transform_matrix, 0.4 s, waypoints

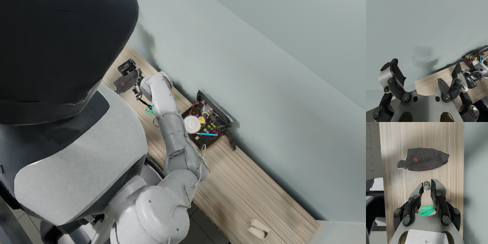R 286 252 64, 0 64 -77, 100 -1 0, 18. L 353 448 356, 90 -37 -25, -38 -92 -1, 121. Camera 66 -265 994, 24 25 -94, 72 -69 0
right matrix: 0.007 1.000 0.001 0.286 0.767 -0.006 0.642 0.252 0.642 -0.004 -0.767 0.064; gripper: 0.018
left matrix: 0.231 -0.381 0.895 0.353 -0.107 -0.925 -0.366 0.448 0.967 -0.011 -0.255 0.356; gripper: 0.121

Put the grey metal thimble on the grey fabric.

right matrix: 0.003 1.000 0.001 0.288 0.768 -0.003 0.641 0.326 0.641 -0.002 -0.768 0.035; gripper: 0.000
